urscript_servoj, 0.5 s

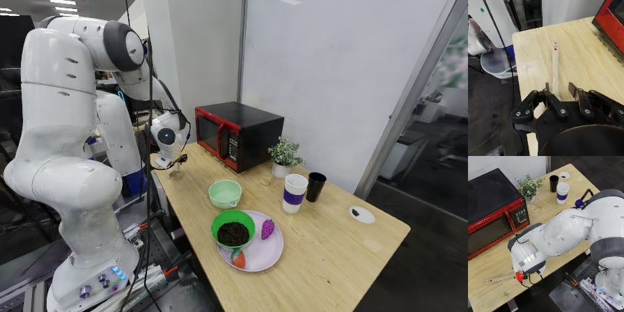R joints 31 21 12 -132 133 165 23, 397 378 50, 27 58 -77, 91 -42 0, 53. Camera 67 -484 606, 58 64 -51, 74 -68 0
servoj([0.5416, 0.3728, 0.2096, -2.3102, 2.3264, 2.8799, 0.4016])
rq_move(101)

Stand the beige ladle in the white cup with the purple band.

servoj([0.5518, 0.3810, 0.1967, -2.2966, 2.3440, 2.8777, 0.3838])
rq_move(100)
